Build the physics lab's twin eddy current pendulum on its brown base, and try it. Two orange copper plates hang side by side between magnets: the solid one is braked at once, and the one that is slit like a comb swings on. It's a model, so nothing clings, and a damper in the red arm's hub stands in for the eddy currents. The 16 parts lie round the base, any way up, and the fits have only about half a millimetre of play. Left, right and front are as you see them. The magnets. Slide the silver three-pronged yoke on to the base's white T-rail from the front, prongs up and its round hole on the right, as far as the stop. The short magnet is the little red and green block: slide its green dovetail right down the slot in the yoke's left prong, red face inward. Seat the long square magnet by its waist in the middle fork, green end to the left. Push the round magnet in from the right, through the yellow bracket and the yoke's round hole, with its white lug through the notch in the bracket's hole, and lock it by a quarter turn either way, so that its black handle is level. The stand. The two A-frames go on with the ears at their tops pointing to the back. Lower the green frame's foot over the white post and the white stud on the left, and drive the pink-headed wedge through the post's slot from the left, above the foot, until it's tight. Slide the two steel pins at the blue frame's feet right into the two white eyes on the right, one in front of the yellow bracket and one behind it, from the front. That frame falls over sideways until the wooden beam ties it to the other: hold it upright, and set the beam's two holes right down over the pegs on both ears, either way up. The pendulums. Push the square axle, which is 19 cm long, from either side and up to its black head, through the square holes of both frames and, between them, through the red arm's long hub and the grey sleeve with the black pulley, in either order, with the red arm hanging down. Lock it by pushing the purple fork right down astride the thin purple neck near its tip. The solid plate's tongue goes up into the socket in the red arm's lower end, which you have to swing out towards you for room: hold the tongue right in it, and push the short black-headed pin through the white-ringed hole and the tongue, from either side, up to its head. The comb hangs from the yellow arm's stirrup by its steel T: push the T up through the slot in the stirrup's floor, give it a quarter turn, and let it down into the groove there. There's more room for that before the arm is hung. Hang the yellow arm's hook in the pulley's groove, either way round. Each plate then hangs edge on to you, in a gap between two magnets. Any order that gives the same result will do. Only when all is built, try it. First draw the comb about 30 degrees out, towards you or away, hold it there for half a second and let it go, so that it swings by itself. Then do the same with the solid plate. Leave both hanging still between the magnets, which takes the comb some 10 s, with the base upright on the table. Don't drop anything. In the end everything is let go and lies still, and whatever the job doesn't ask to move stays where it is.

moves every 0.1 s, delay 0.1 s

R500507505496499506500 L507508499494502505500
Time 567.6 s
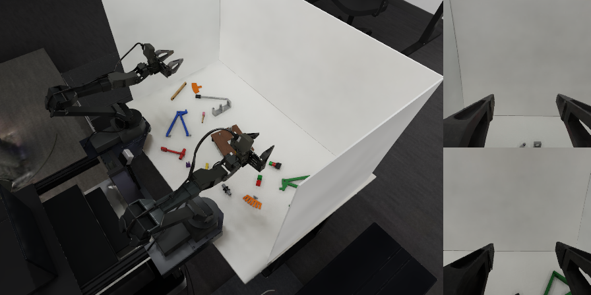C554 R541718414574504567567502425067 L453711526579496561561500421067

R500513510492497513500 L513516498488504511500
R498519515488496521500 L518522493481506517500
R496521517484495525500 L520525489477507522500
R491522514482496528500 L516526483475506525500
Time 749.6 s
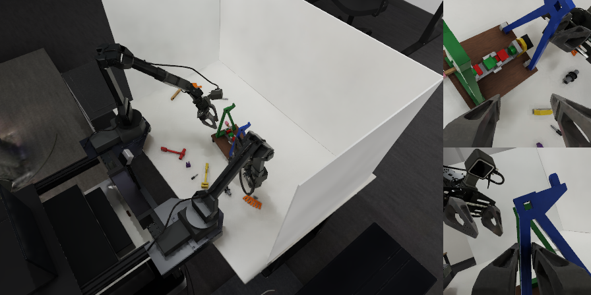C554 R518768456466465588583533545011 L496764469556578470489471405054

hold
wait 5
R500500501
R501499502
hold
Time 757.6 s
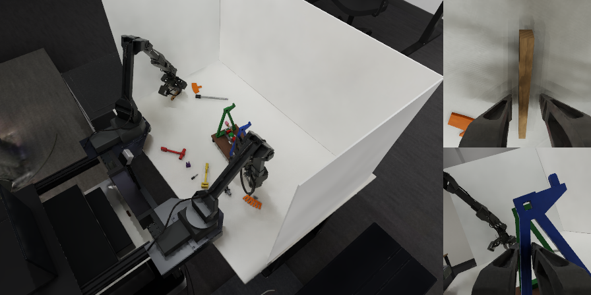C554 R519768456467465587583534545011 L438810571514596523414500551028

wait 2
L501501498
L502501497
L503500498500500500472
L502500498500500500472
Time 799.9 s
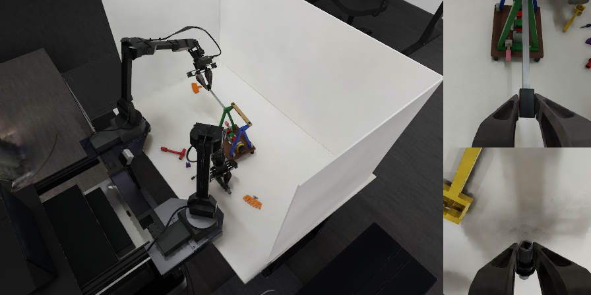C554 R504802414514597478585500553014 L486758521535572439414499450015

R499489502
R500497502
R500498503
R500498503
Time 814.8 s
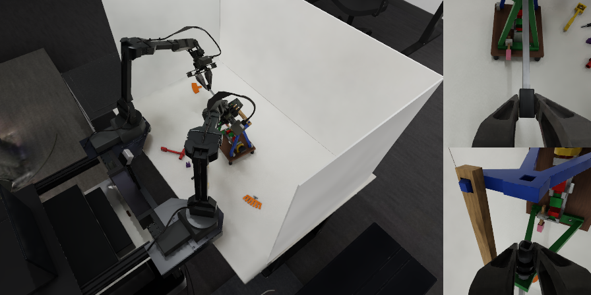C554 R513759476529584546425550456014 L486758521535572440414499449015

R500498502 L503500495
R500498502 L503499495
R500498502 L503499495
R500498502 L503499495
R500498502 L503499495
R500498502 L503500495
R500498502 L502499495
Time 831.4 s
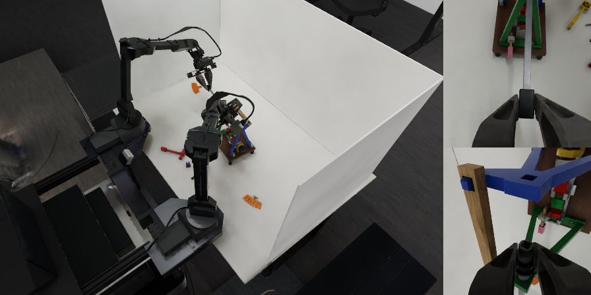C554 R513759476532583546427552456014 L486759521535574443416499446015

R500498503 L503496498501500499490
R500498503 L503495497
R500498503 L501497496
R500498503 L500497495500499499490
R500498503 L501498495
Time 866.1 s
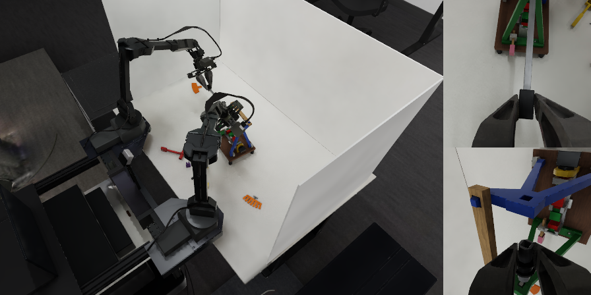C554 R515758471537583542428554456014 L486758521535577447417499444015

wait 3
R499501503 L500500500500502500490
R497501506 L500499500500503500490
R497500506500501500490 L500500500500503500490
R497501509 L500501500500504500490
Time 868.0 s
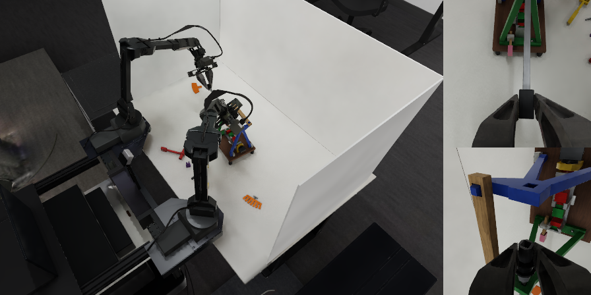C554 R514758474538583541428554457014 L486758521533577445414500449015

hold
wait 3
L500500498499499500490
L500500497
L500501496499498500490
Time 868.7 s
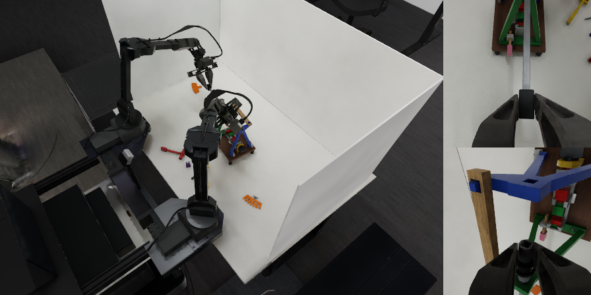C554 R514758474538583541428554456014 L486758521533577445414500449015

L501500496
L502499496
L503497495
L504496495
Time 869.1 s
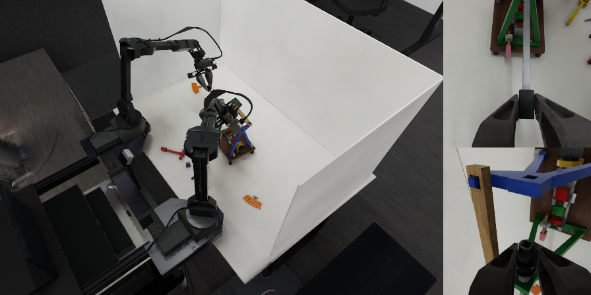C554 R514758474538583541428554456014 L486759520533576444414499448015

L504496495
L504495495
L504495494
L504495495
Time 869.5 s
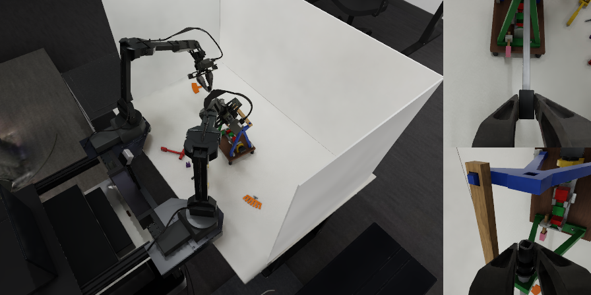C554 R514758474538583541428554457014 L486760519533576444414499448015

L504494495
L504494495
L503494496
L503494496
L503494496
L503495496
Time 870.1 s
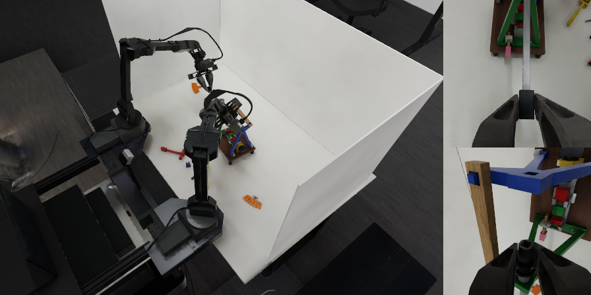C554 R514758474538583541428554457014 L487759519533577445414499448015

L502496498
L502497499
L502498499
L502499499
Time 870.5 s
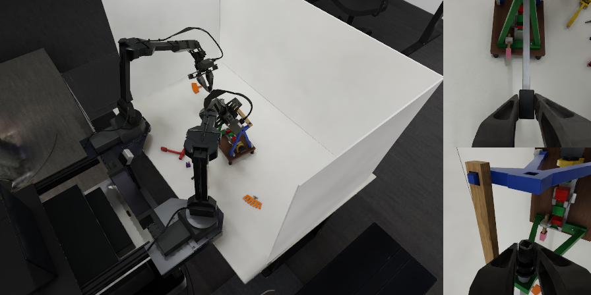C554 R514758474538583541428554457014 L487759518533577445414500448015

L502499499
hold
L502499497
L504499495
L504500493
L503501496501501501490
L501502500
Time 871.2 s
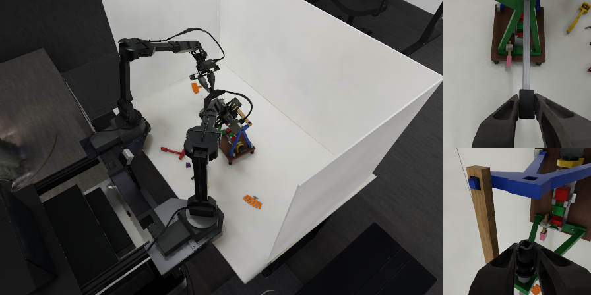C554 R514758474538583541428554457014 L489758515534576444414500449015

L501502500
L500502502
L498502504
L497502506
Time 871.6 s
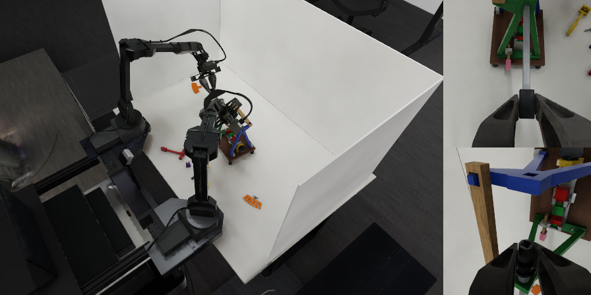C554 R514758474538583541428554457014 L490758513533576444414499449015

L497502507
L497503507
L497502507
L497502507
L497502505
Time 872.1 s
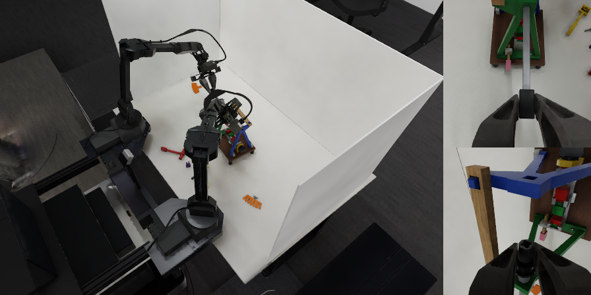C554 R514758474538583541428554457014 L490758513533576444414499449015

L498501505
L499501504
L499501503
L499501502
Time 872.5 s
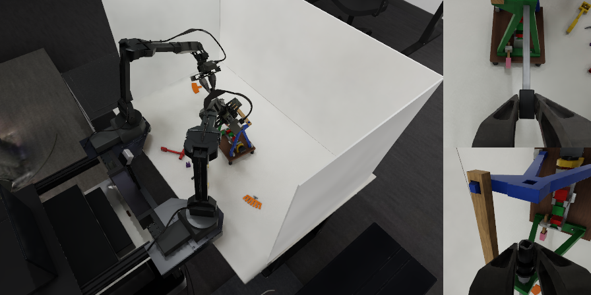C554 R514758474538583541428554457014 L490758514532577444414500449015

L499501502
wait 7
R500499500500501500514
R500500500500500500507
R500499500500500500505
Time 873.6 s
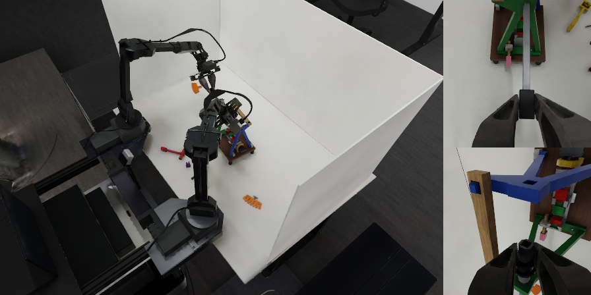C554 R514758474538583541428554457018 L489758515532577445414500449015

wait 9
L502500497
L504500494
L504500493
L504499491
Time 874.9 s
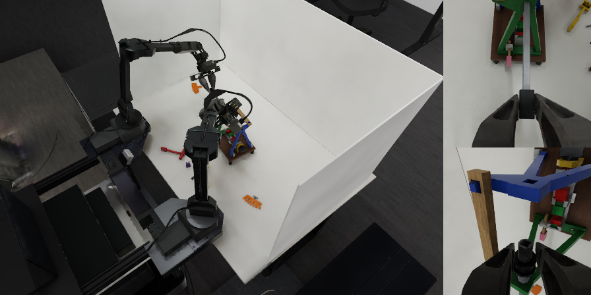C554 R514758474538583541428554457021 L490758514533577445414500449015

L504500490
L504500490
L503500492
L502499494
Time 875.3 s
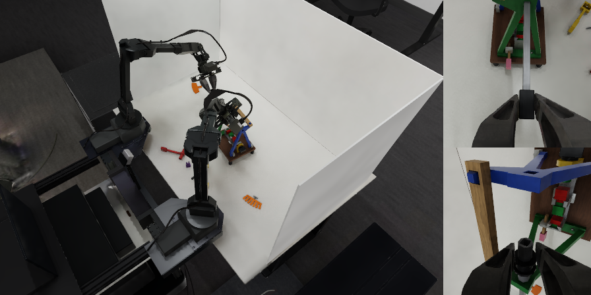C554 R514758474538583541428554457021 L491759513532577445414500449015

L501498495
L501499495
L501498496
L501498497
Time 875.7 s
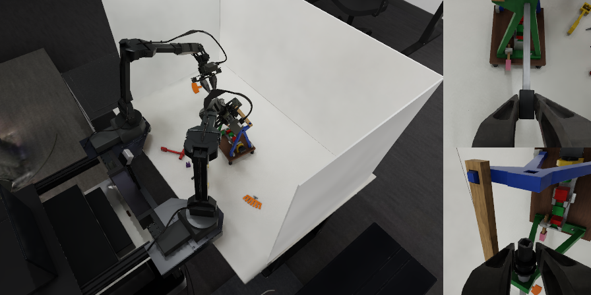C554 R514758474538583541428554457021 L491759512532577445414499449015

L501498498
L500498498
L500498498
L500498499
hold
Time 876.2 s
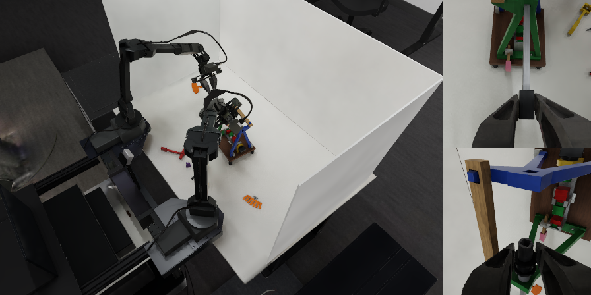C554 R514758474538583541428554457021 L491759512532577445414499449015

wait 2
L502499498
L503499496
L505498494501500500490
L506498493
L505499493502500501490
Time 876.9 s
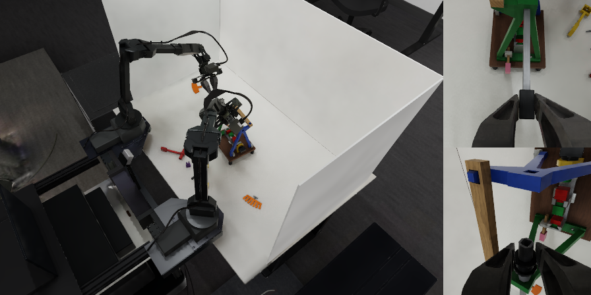C554 R514758474538583541428554457021 L492758510532577445414499449015

L505500494
L503500497
L502501500
L501500502
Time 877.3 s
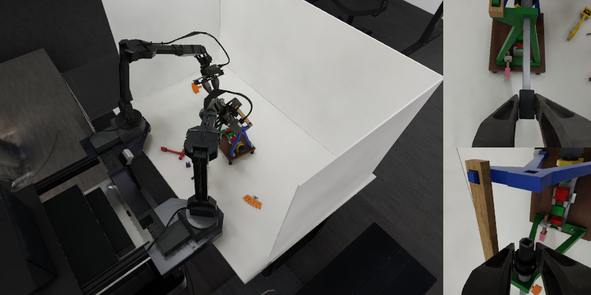C554 R514758474538583541428554457021 L494758507532578446414499449015

L500500503
L500500503
L500501503
L500500503
L500501502
L500501502
L500501502
hold
R499500501
R499500502
R498500502
R498501503
R498501502
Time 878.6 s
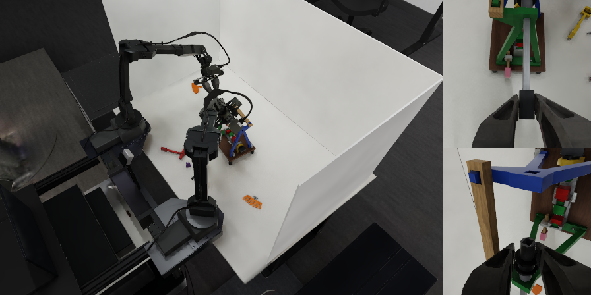C554 R514758475538583541428554457021 L494758508531578446414499449015

R497500501
R497500501500500500507
R497500501500500500507
R498500501500500500505
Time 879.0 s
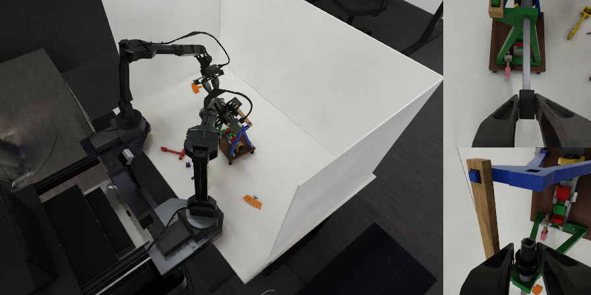C554 R514758475538583541428554457025 L494758508531578446414499449015

hold
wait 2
R497495497
R495489494
R490477489
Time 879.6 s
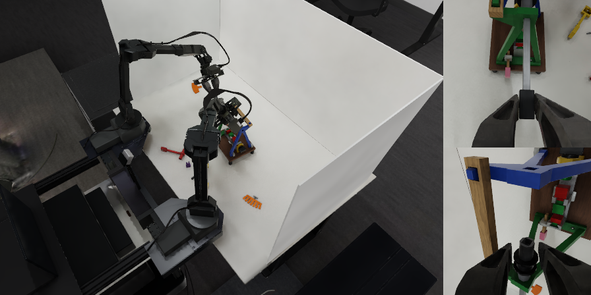C554 R513758475538583541428554457027 L493758508531578446414499449015

R486468485
R490476489
R495488494
R499496497
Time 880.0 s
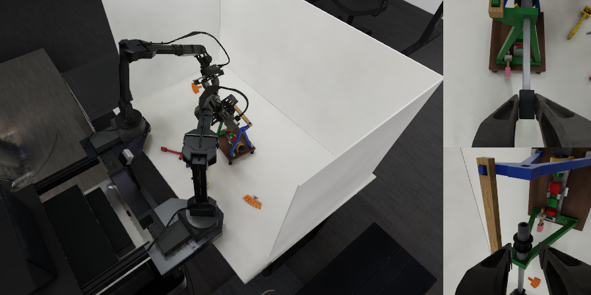C554 R509751472538583541428554457027 L493758508531578446414499449015

R500497498
R500497498
R500497498
R500498498
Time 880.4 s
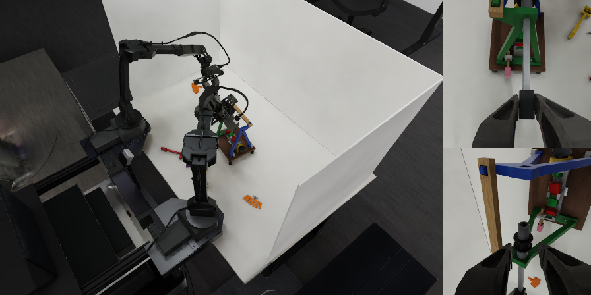C554 R509750471538583541428554457027 L494758508531578446414499449015

hold
hold
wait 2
R491508497497497501500
R482513495494494502500
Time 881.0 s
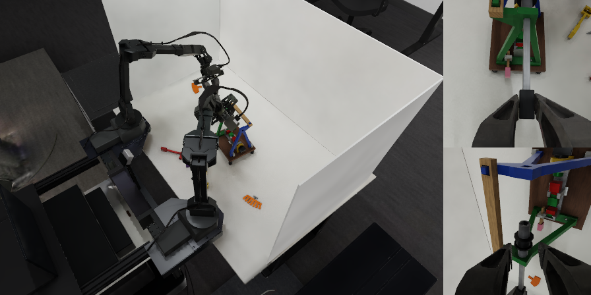C554 R509750471538583541428554456027 L494758508531578446414499449015

R471519495492492503500
R466524495491491504500
R466527495490491504500
R467528496490490504500
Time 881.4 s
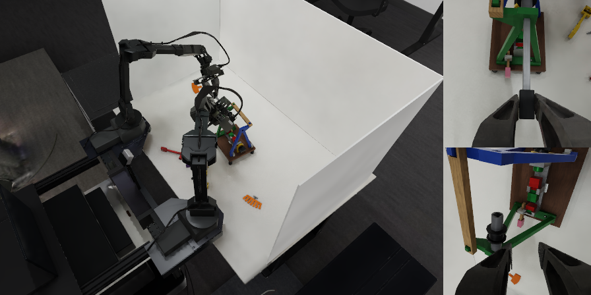C554 R500755469531587538431548445027 L494758508531578446414499449015

R466530495490490504500
R465530495490490504500
R475522497492494503500
R476523496492494503500
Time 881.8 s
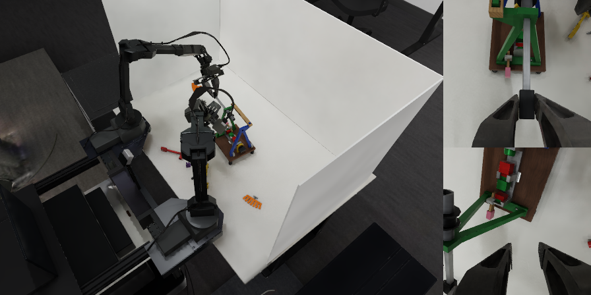C554 R488763468523592531437538433027 L494758508531578446414499449015

R473526497491492503500
R467528497491490504500
R474520499494493503500
R475519499494493503500
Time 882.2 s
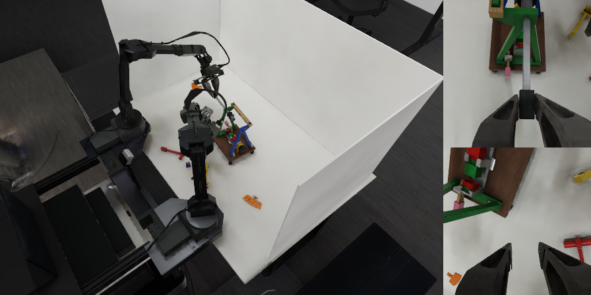C554 R479772466517596523443529423027 L494758508531578446414499449015

R472522499493492503500
R467526498492491504500
R474519499494494503500
R474519499495494503500
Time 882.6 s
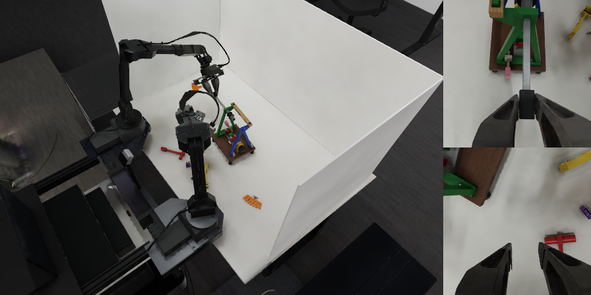C554 R470779464511598517451520415028 L494758508531578446414499449015

R471521498494493503500
R466525497493491504500
R474518498495494503500
R476518498495495503500
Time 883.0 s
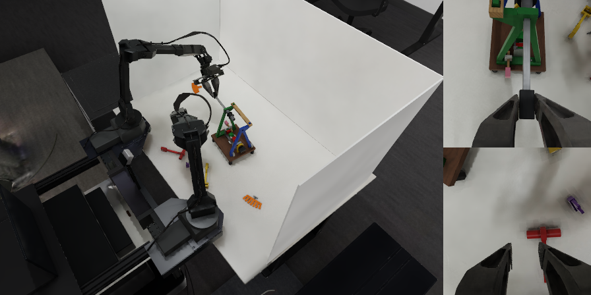C554 R461786462507599510459512410028 L494758508531578446414499449015

R477518500496495503500
R475518499496495502500
R478515499496496502500
R483512500497497502500
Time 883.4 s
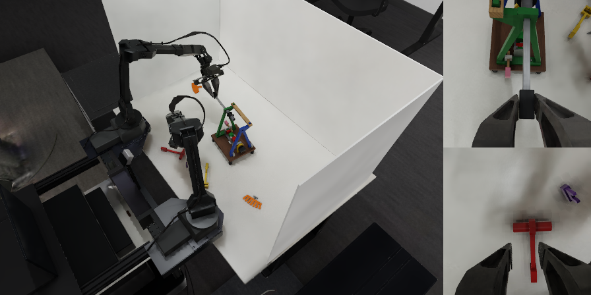C554 R453792461504600505465506407028 L494758508531578446414499449015

R487509501498498502500
R489508501
R489507501498499501500
R490506500
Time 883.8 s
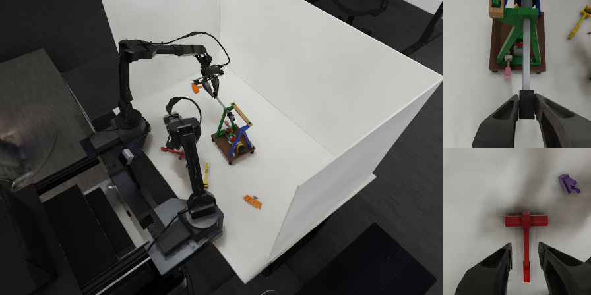C554 R450795461502600502468503405028 L494758508531578446414499449015

R491506501499499501500
R491506501499499501500
R491506500499499501500
R493504501
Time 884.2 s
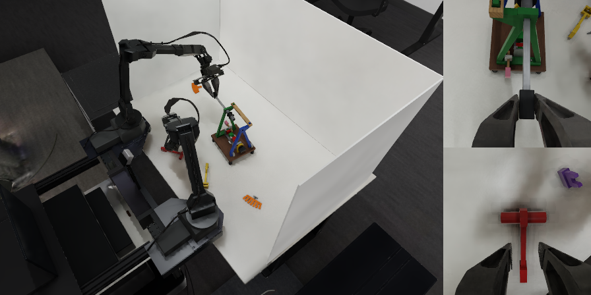C554 R447797460502600501470501405028 L494758508531578446414499449015

R495502501
R497501502
R497500503
R498501502
R498501502
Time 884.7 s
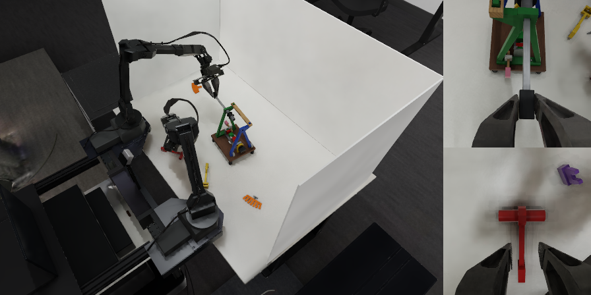C554 R446798460502600500470501405028 L494758508531578446414499449015

R498500501
hold
hold
hold
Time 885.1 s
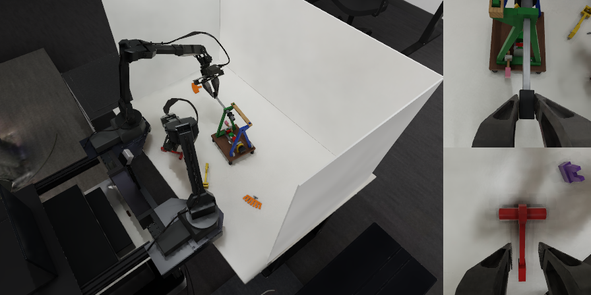C554 R446798461501600500470501405028 L494758508531578446414499449015

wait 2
R501508501
R501514501
R501517500
R502516499
R502513499
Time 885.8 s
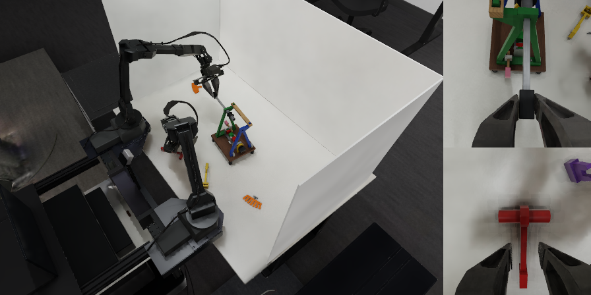C554 R445802461501600501470501404028 L494758508531578446414499449015

R502511498
R503510497
R503510498
R503510497
